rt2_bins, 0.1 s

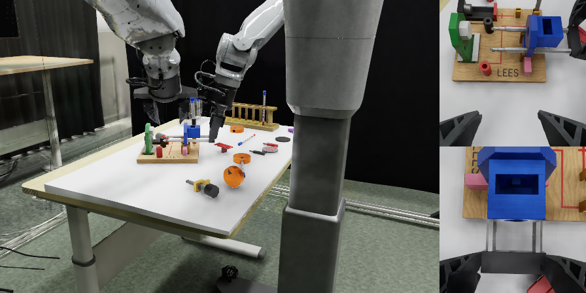R 328 -202 65, 25 13 -96, 45 -89 -1, 53. L 371 -36 144, 22 -44 -87, -89 -46 1, 49. Camera -139 736 389, 41 -85 -32, -90 -43 0

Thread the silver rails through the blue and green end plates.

0 129 128 128 128 128 128 216 128 128 128 128 128 128 93
